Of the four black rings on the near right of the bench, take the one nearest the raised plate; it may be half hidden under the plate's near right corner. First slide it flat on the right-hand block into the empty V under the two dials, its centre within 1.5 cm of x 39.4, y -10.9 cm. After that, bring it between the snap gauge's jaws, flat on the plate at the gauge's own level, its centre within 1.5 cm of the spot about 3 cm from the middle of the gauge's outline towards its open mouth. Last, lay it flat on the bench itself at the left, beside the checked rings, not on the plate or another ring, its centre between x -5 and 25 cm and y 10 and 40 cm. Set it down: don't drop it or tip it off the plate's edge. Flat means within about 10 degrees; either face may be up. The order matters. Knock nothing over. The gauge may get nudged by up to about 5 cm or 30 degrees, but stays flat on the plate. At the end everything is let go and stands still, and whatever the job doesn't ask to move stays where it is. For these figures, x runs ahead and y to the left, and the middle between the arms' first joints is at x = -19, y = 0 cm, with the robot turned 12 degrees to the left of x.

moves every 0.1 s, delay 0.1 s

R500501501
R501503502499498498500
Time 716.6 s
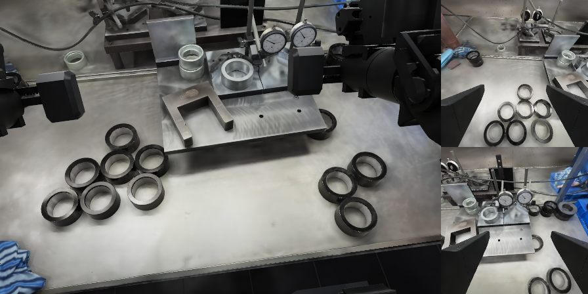C557 R546586345490561579599503511086 L429588330488562578599499517086

R502505504497497495500
R502506507496495493500
R503508509495493492500
R504512511493491490500
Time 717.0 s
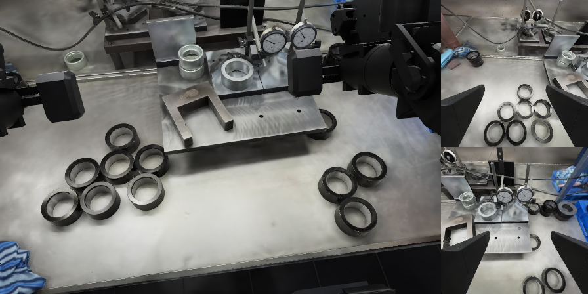C557 R547589347490565575599497516086 L429588330488562578599499517086

R505514512492489489500
R506516513491488489500
R506518513491487488500
R507520514491485488500
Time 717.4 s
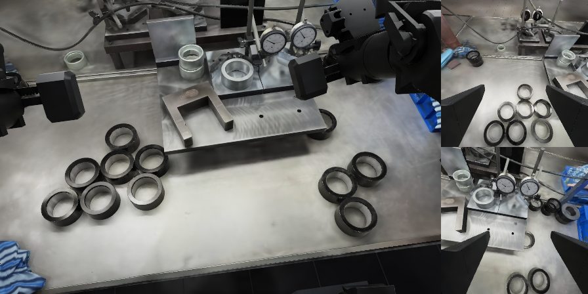C557 R549593351489573567595487530086 L429588330488562578599499517086

R508521514490483489500
R510522514489482490500
R511524513489481490500
R511526513490480491500
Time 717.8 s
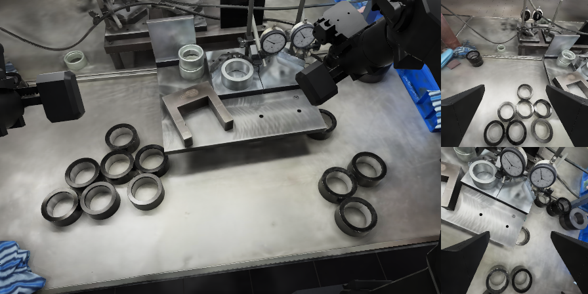C557 R552603358487585551580479556086 L429588330488562578599499517086

R511527512490479493500
R512527511490479495500
R513528510491479496500
R513528509492479498500
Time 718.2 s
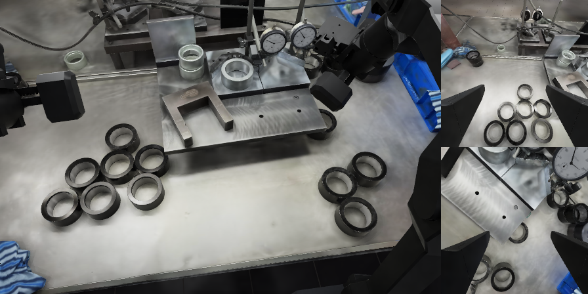C557 R557614362482592534559483579086 L429588330488562578599499517086

R512528507492479500500
R512526505493480501500
R512526504494481502500
R511525503495482502500
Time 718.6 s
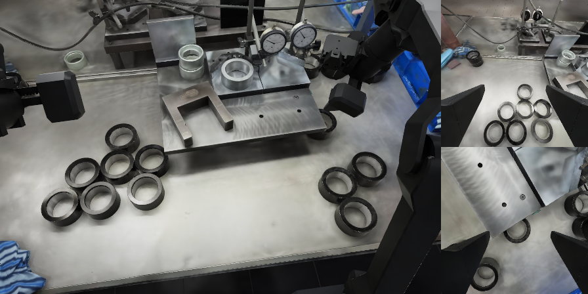C557 R562626365474595517534492594086 L429588330488562578599499517086

R510523502496483503500
R509522501497485504500
R508519501498486505500
R507517501498488504500
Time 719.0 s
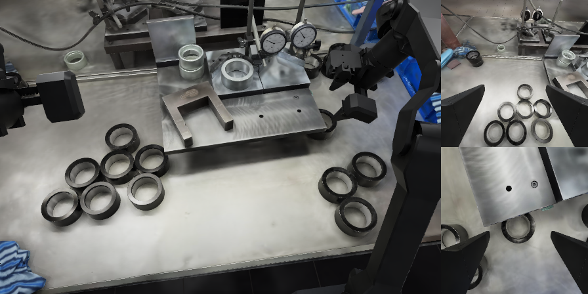C557 R566635366467594505512499599086 L429588330488562578599499517086

R506514500499490504500
R505511499499493503500
R503508500499495503500
R503505500500497501500
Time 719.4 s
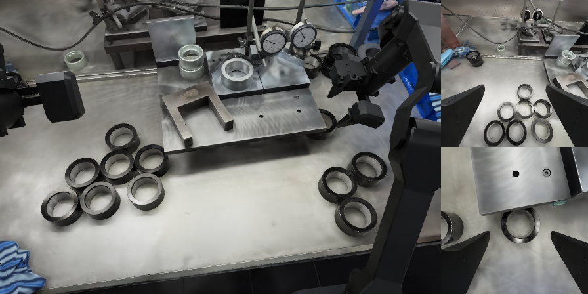C557 R568641365461592499499501600086 L429588330488562578599499517086

hold
hold
hold
hold
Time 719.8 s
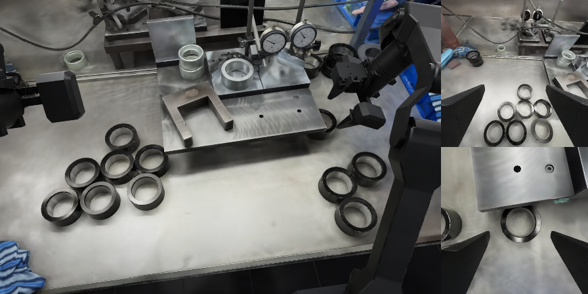C557 R568642365461592498498501600086 L429588330488562578599499517086

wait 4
R499504501
R498507502
R497511502
R495513501
R494514500
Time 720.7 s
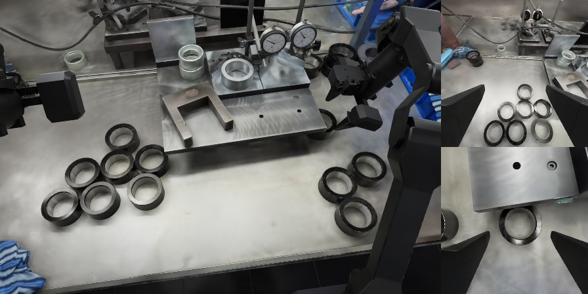C557 R567645366461592498497501600086 L429588330488562578599499517086

R494514500
R494514500
R495512500
R495512500
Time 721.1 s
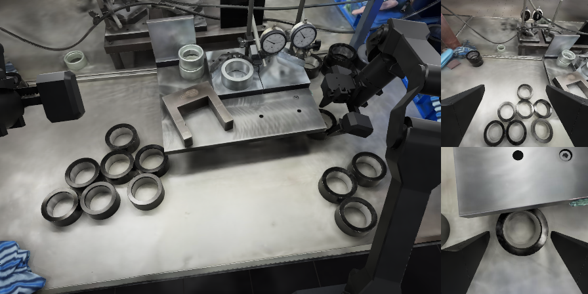C557 R565650366461592498497501600086 L429588330488562578599499517086

R495512501
R496509501
R497506500
R499504500499500501473
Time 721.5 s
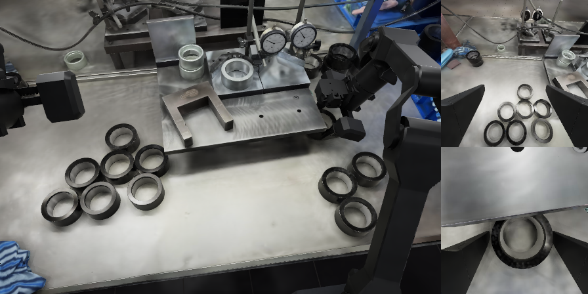C557 R563654366461592498497501600086 L429588330488562578599499517086

R500502499499500501473
R501500500500500500486
R500501500500500500489
R500501499500501500489
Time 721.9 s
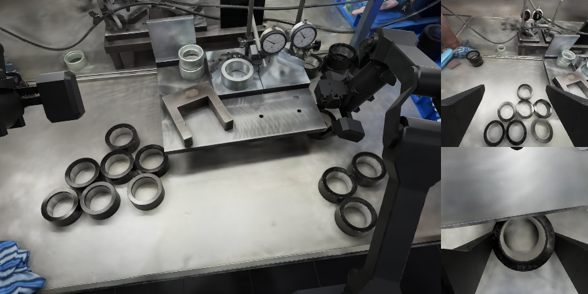C557 R563654366460592498497501600071 L429588330488562578599499517086

R500501499499501500489
R506488491500503500490
R512475483501507500490
R514480482500508500490
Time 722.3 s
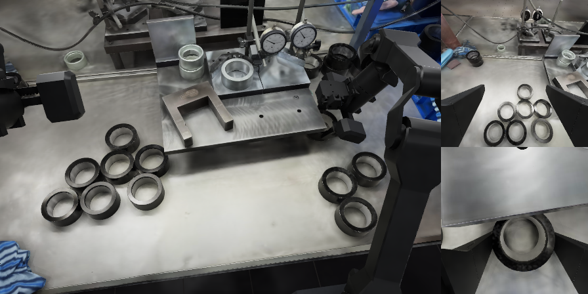C557 R564653363460592498500502600071 L429588330488562578599499517086

R511489487501506500490
R507497488501505500490
R507497489501505500490
R509496489501505500490
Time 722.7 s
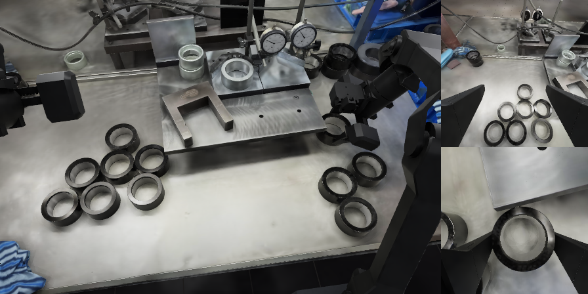C557 R569649357461592502508502600071 L429588330488562578599499517086

R508496489501505500490
R506496491501504500490
R503484496500510500490
R501472500501517500490
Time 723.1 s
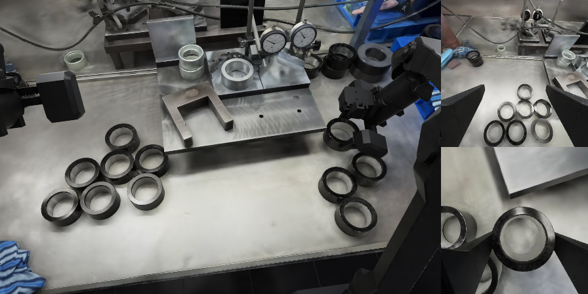C557 R572647353461592505515502599071 L429588330488562578599499517086

R499463502502521500490
R499461501501520501490
R500461501500520501490
R500460501501520500490
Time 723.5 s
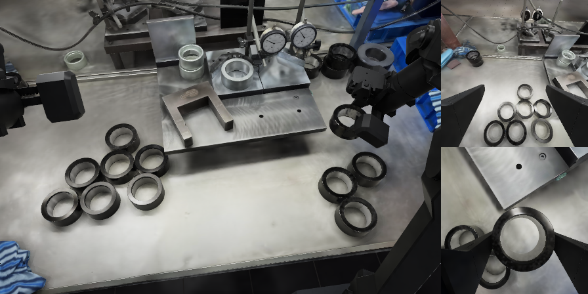C557 R572636354464592514538501592071 L429588330488562578599499517086

R499475501502512500490
R500490501502504500490
hold
hold
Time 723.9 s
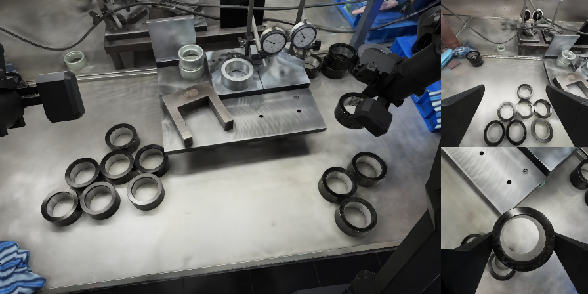C557 R572626354466592520554501584071 L429588330488562578599499517086

hold
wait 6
R499500501499501500490
R496501502499503499490
R493502505499505499490
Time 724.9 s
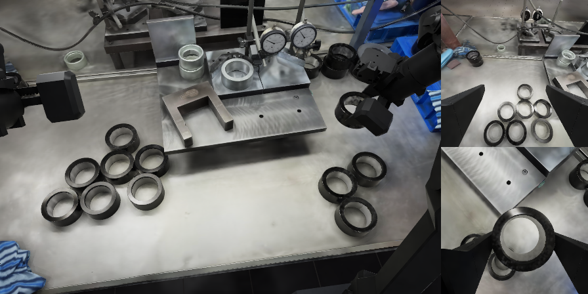C557 R572626354467592521555501584071 L429588330488562578599499517086

R490504507498508498490
R487505508497511498490
R484505509498513498490
R482505510499514498490
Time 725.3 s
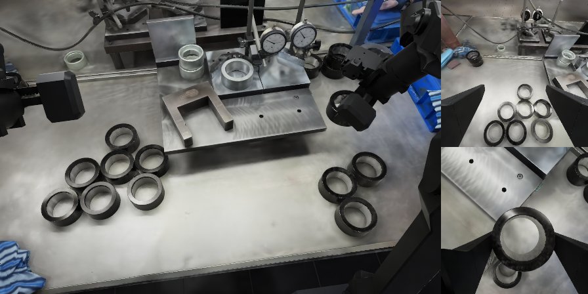C557 R567628357472593522564502577071 L429588330488562578599499517086

R480504512499516498490
R478504512499517499490
R477503511500517500490
R476503511501517500490
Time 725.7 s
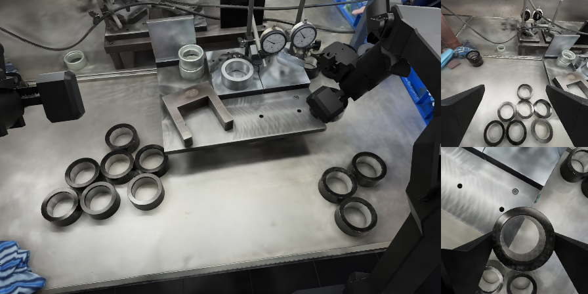C557 R559629361480594526579501561071 L429588330488562578599499517086

R476502510502517501490
R477501509503516501490
R478501507503515502490
R481500506503514502490
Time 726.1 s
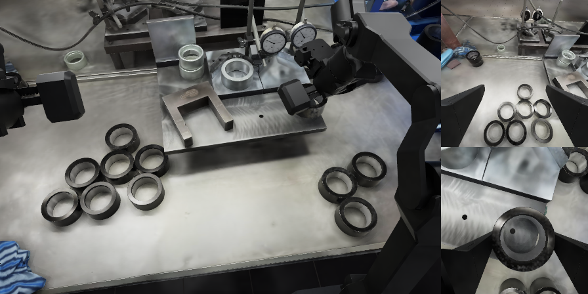C557 R549630364486593532591499542071 L429588330488562578599499517086

R484500505502511502490
R489499504502508501490
R494499502502505501490
R498500501
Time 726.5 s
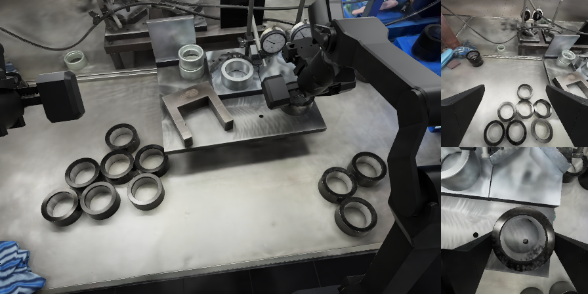C557 R543630366489592537596500528071 L429588330488562578599499517086

hold
hold
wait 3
R500505500
R500510500
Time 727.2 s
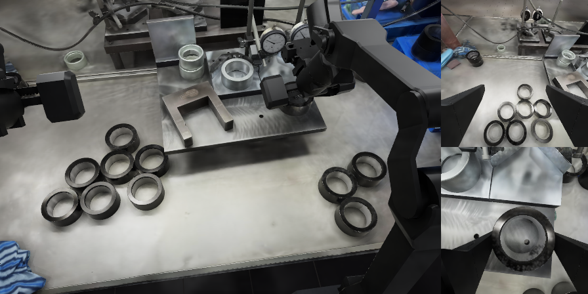C557 R543631366489592538596500527071 L429588330488562578599499517086

R500511499
R500509499499500500490
R500504499499500500516
R500503500499500499516
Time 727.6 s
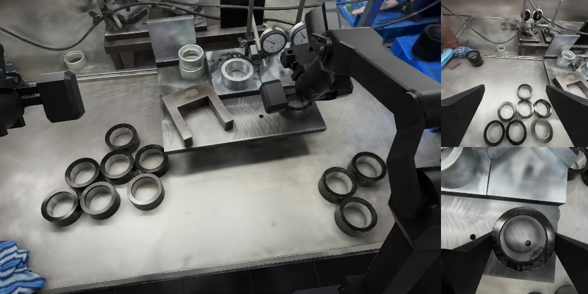C557 R543634366489592538596500527072 L429588330488562578599499517086

R499502500499500499512
R500502500
R500503498
R500503499
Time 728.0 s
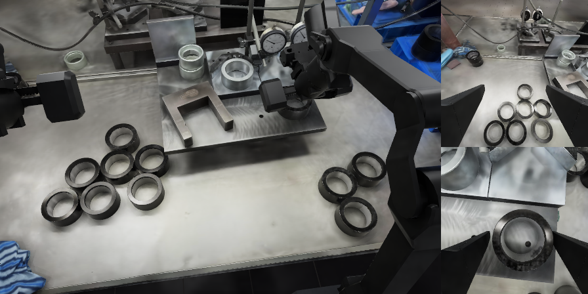C557 R543633366489592538596500528085 L429588330488562578599499517086

R500504499
R501502500507500502500
R501502499514500504500
R500502499518500505500
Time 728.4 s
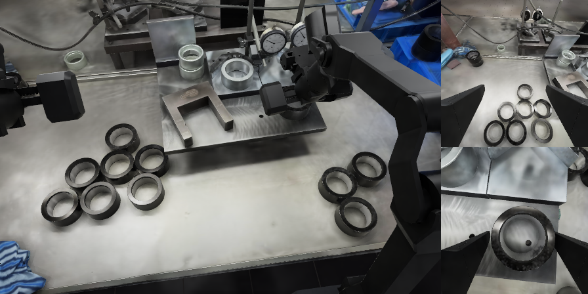C557 R543634366488590543596500527085 L429588330488562578599499517086

R500500499518499506500
R500500499518499505500
R500500499517500505500
R499501499517500505500
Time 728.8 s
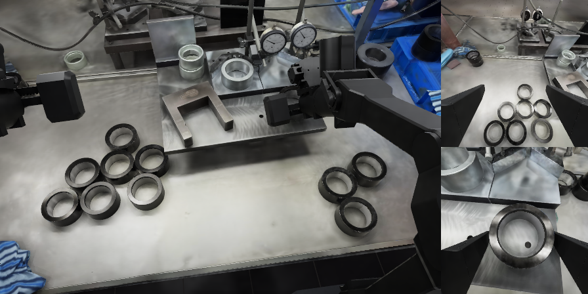C557 R544635365482575564596500527085 L429588330488562578599499517086

R500499499518500506500
R500500499518500505500
R500500499518499505500
R500500499511499503474
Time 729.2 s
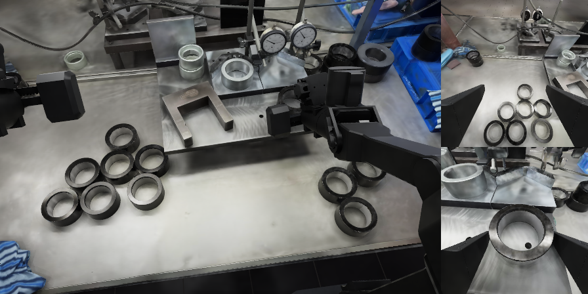C557 R544635365478556580596500527085 L429588330488562578599499517086

R500499499503500501474
R499499500500500500486
R499501500500500500489
R500501500500500500489
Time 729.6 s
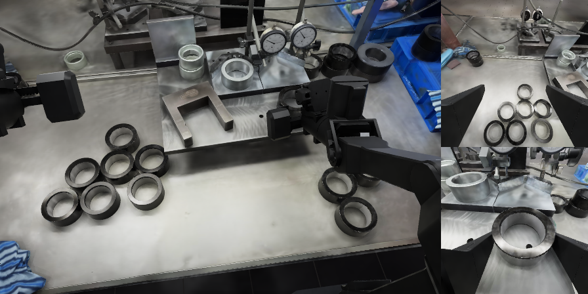C557 R543634365476550583596500528071 L429588330488562578599499517086

R500501500500500500489
R500491499
R500481498
R500479499
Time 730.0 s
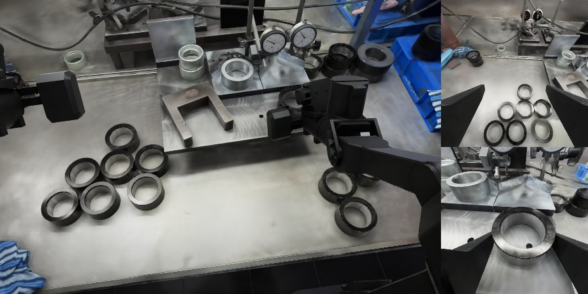C557 R543634364476551582596501527071 L429588330488562578599499517086

R500477502
R499482506503500500490
R499489506
R498492511
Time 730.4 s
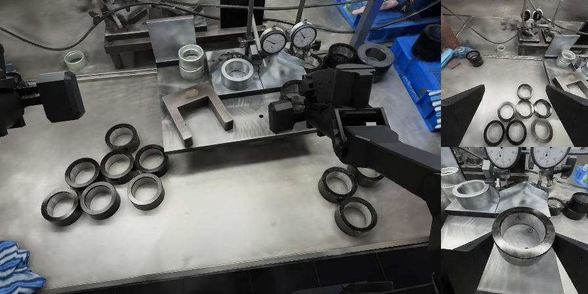C557 R544629365477552582596500527071 L429588330488562578599499517086

R497494514
R497495517
R498496516
R497495517
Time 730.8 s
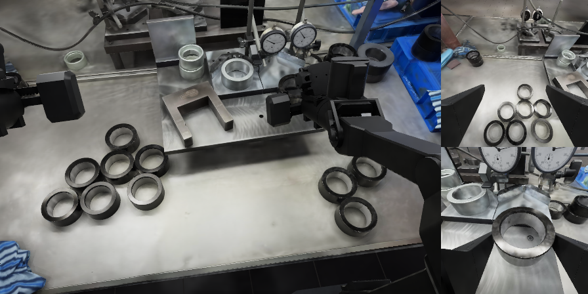C557 R543629370477552582596500527071 L429588330488562578599499517086

R497495515
R498498515
R498498515
R497499516
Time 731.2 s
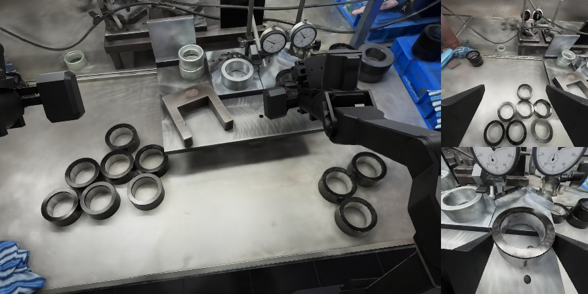C557 R542630375477552582596500527071 L429588330488562578599499517086

R497498513
R498498512
R498499512
R498499508
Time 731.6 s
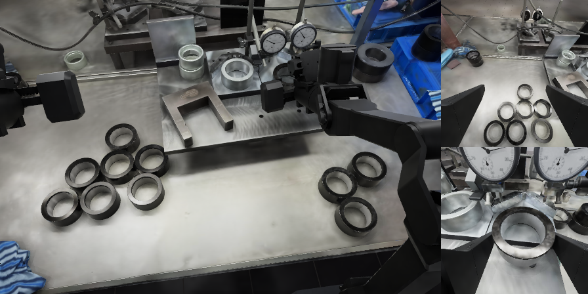C557 R541630380476551583596500527071 L429588330488562578599499517086

R499500507
R499500509
R497500510
R498500509
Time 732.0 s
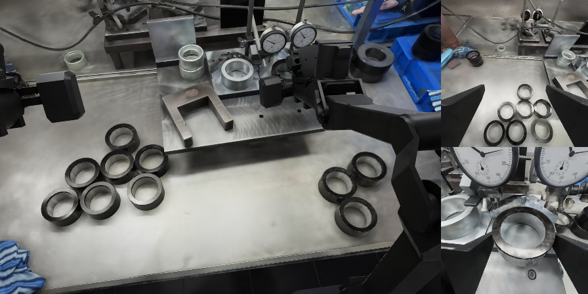C557 R540630383476550583596500527071 L429588330488562578599499517086

R499501506
R499501505
R499501505
R499501506
